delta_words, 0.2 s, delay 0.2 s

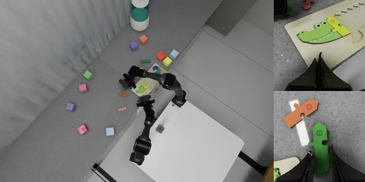R -78 1340 429, -26 95 -19, -63 -1 78, 23. L 52 1348 327, -23 63 74, 97 5 25, 0. Camera 1365, 0 96 27, 100 0 0

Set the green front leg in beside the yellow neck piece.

R right 36 up 28 away 10 tipaway 1 cw 19 tipright 2 close 10 L left 1 down 2 near 1 tipaway 0
